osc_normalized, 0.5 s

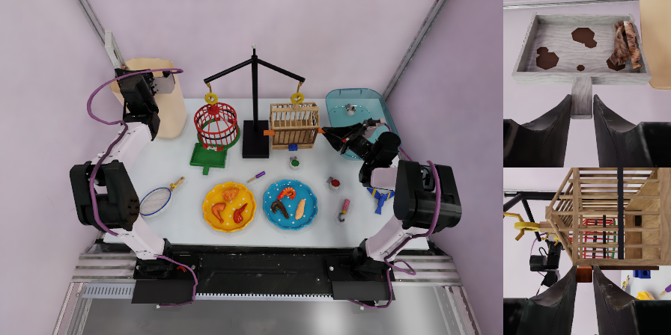R 405 -218 205, 77 63 2, 3 0 -100, 14. L 511 433 358, 90 45 0, -4 7 -100, 20. Camera -123 9 849, 51 3 -86, 1 -100 -3

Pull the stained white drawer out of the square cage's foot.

[0.000, 0.000, 0.000, 0.000, 0.000, 0.000, 0.99, -0.002, 0.002, -0.040, 0.341, 0.086, 0.011, 1.00]
